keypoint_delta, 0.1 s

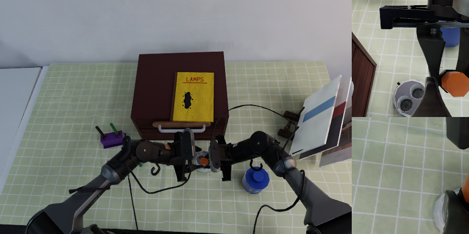R 43 782 251, -64 77 4, -6 -10 99, 24. L 11 720 245, 73 67 11, 6 10 -99, 47. Camera 945, -7 88 48, 100 8 0

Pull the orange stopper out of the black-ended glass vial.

R500500500499498524501502476 L509519501502499505501500497
